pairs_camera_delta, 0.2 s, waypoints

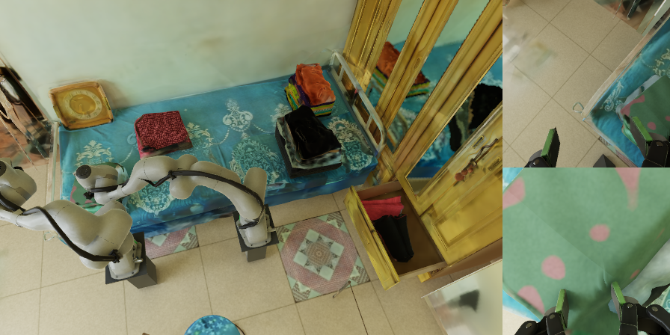R -831 136 1859, -20 34 92, 66 -65 39, 56. L -1052 96 1485, -44 27 86, 45 -76 47, 88. Camera 2207, 0 -52 -85

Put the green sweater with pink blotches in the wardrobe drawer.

R: position x=-1 y=+1 z=+5 rotation rx=-0.7 ry=-0.4 rz=+0.2 grip=-1 | L: position x=+0 y=+0 z=+0
